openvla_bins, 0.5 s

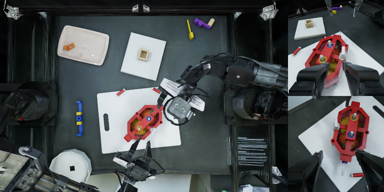R 85 57 536, -37 64 67, -85 -53 4, 59. L -1 173 574, 36 -73 58, 89 46 3, 25. Camera 701, 1 -3 -100

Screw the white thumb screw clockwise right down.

121 142 131 160 142 119 201 81 139 130 116 114 158 126
